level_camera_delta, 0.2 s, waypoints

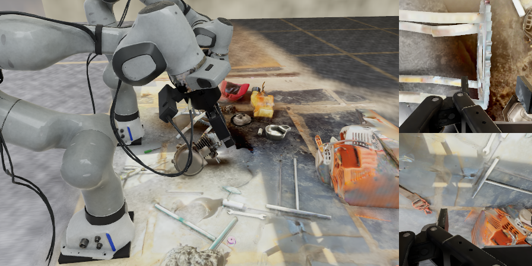R 69 386 619, 45 89 8, -13 -2 99, 88. L 54 561 1317, -16 98 16, 50 -6 87, 52. Camera 770, 0 52 85, 100 0 0

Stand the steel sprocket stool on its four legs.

L497533507500500500499
